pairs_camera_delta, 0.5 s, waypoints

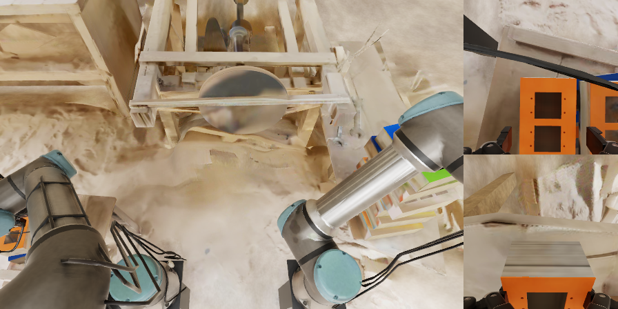R 722 -13 1025, -51 39 76, -15 84 -53, 78. L -579 202 826, 0 54 84, -98 15 -10, 87. Camera 937, 0 -54 -84

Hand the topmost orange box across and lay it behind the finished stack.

R: position x=+0 y=+15 z=+21 rotation rx=+0.0 ry=+0.4 rz=-0.3 grip=-18 | L: position x=+0 y=+27 z=+47 rotation rx=+0.5 ry=+0.2 rz=+0.5 grip=+1
